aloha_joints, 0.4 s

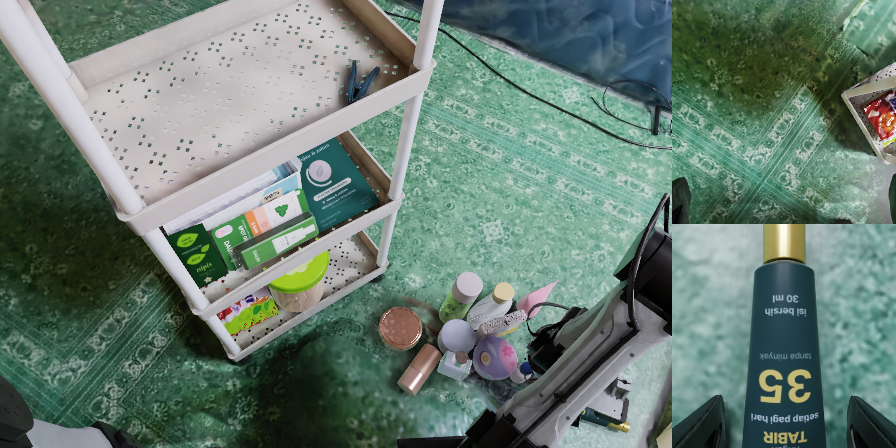R joints -47 137 28 31 30 66, 100 -460 15, -24 -47 -85, -90 44 0, 60. L joints 41 90 110 -89 18 36, 270 395 489, 46 -1 -89, 2 -100 2, 98. Camera -35 -34 945, 49 -2 -87, -4 -100 0
[0.715, 1.572, 1.916, -1.554, 0.313, 0.635, 1.00, -0.825, 2.399, 0.496, 0.548, 0.515, 1.150, 0.61]

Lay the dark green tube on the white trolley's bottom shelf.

[0.715, 1.572, 1.916, -1.554, 0.313, 0.635, 1.00, -0.826, 2.402, 0.488, 0.552, 0.509, 1.150, 0.46]
